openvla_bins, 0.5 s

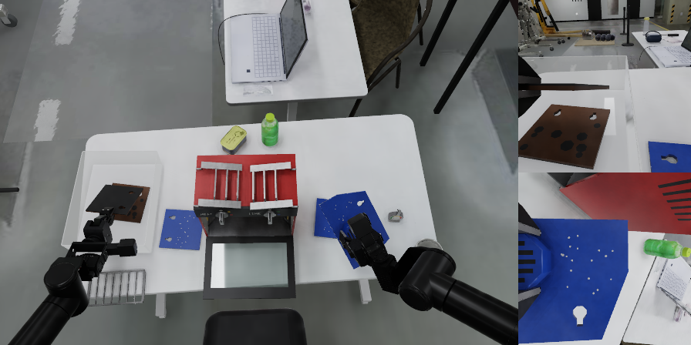R 260 162 1170, -18 -32 93, 88 -48 0, 50. L -456 122 1285, 3 -58 82, 1 82 58, 6. Camera 1329, -2 -45 -89

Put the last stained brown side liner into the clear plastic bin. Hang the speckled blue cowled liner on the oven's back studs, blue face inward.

127 134 123 143 132 102 19 125 119 160 120 128 127 0
